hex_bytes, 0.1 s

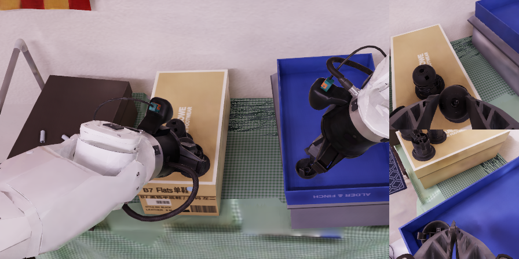R 77 771 547, -47 84 28, 58 5 81, 1. L -130 776 586, 28 72 63, 89 5 -45, 34. Camera 957, -11 78 62, 99 14 0

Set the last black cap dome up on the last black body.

800800800800800800FFF81580E8388067FF804BBF
